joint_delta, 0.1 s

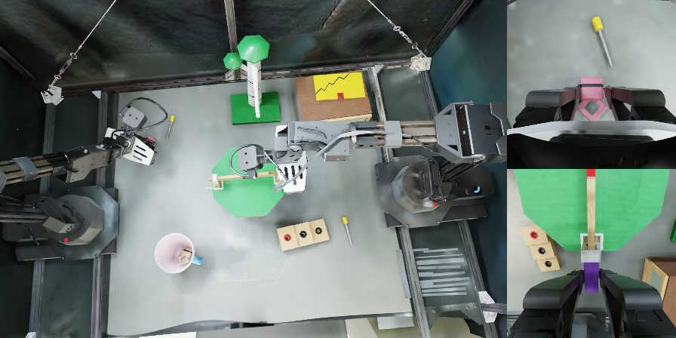R joints -8 3 4 0 85 -6, 44 -112 200, -1 -3 -100, 100 -1 0, 16. L joints 43 -10 65 -103 -9 92, 220 282 33, 46 -32 -83, -56 -83 1, 27. Camera -184 -12 1019, 28 -1 -96, -9 -100 -1

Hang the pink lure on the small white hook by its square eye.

R500500500500500500484 L484458486229489690473
